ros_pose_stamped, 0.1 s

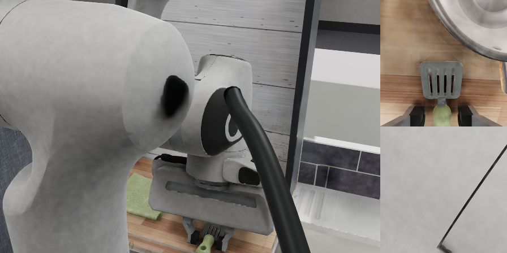R 228 -63 13, -26 -2 -96, 5 -100 1, 33. Camera -254 -236 463, 83 35 -44, 39 -92 0
pose: {position: {x: 0.2276, y: -0.0635, z: 0.0133}, orientation: {x: 0.991, y: 0.025, z: -0.133, w: 0.006}}
gripper: {position: 0.0327}

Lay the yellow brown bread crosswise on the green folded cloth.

pose: {position: {x: 0.2291, y: -0.0627, z: 0.0182}, orientation: {x: 0.991, y: 0.025, z: -0.131, w: 0.006}}
gripper: {position: 0.0321}
